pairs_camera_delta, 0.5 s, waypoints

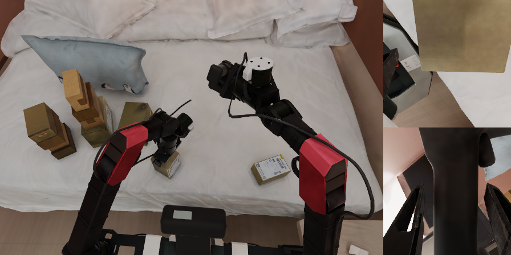R 91 -173 675, -44 -58 68, -39 81 43, 44. L -94 111 848, -12 47 88, 54 -71 45, 100. Camera 919, -2 -52 -85

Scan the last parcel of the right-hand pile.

R: position x=+0 y=+0 z=+0 rotation rx=+0.0 ry=+0.0 rz=-0.1 grip=-44 | L: position x=+25 y=+4 z=-19 rotation rx=+6.3 ry=-8.2 rz=+17.1 grip=+1
